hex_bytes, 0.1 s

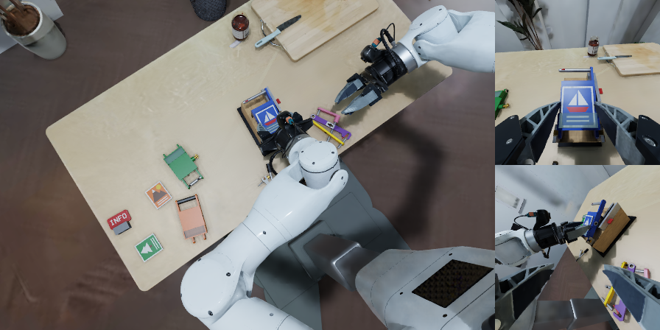R 249 731 279, -75 42 -51, 2 79 62, 78. L 63 780 253, -35 68 65, 88 0 48, 55. Camera 903, 0 99 17, 100 0 0

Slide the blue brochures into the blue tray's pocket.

800800800800800800000800800800800800800BF3
